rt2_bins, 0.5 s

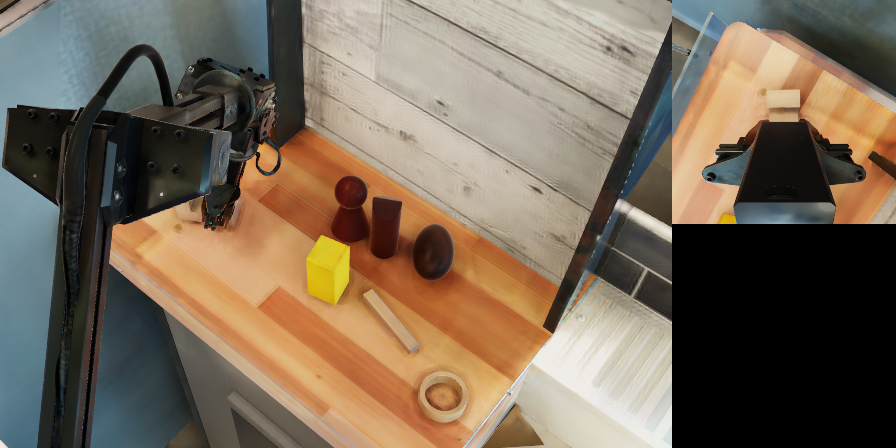R 326 251 21, -15 22 -96, 85 53 -1, 28. Camera 38 -166 672, 43 40 -81, 68 -74 0

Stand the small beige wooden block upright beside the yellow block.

0 129 131 138 128 128 126 255
